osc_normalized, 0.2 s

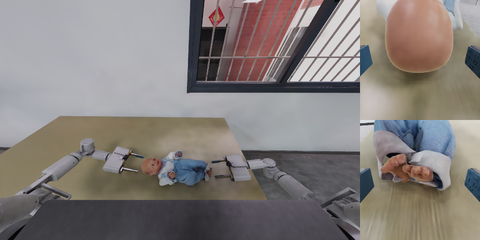R 369 -232 52, 2 95 -32, 100 -4 -6, 93. L 395 282 79, -7 -94 -32, -100 5 6, 94. Base. Camera 56 -1 739, 77 1 -64, 0 -100 -1

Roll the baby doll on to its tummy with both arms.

[-0.005, 0.029, -0.018, 0.000, 0.000, 0.000, -0.99, -0.011, -0.055, -0.013, -0.005, -0.003, -0.009, -1.00, 0.000, 0.000, 0.000]
